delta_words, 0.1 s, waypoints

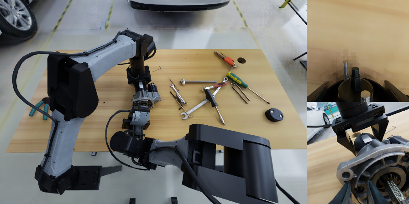R -72 476 209, -7 15 99, 95 31 2, 19. L -66 519 359, -1 100 1, 98 1 19, 59. Camera 547, 1 90 44, 100 -1 0

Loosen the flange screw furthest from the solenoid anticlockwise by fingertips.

R left 3 down 8 away 5 tipright 1 open 1 L near 1 tipaway 0 close 41
